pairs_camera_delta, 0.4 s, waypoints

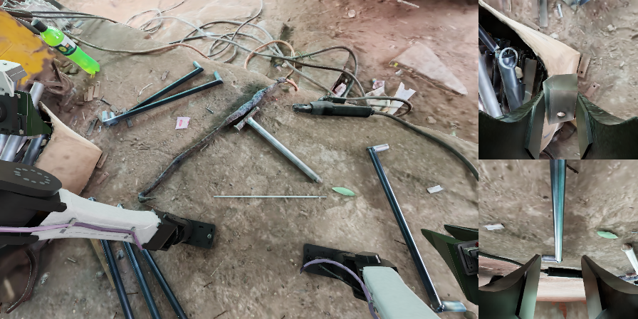R 430 159 356, 6 11 99, -98 19 4, 46. L -541 -88 451, -8 -18 98, 97 19 11, 33. Camera 551, -11 -30 -95

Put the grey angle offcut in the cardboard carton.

R: position x=+0 y=+0 z=+0 rotation rx=+0.0 ry=+0.0 rz=+0.0 grip=+1 | L: position x=-98 y=+11 z=+15 rotation rx=+3.3 ry=-5.5 rz=-11.7 grip=-33
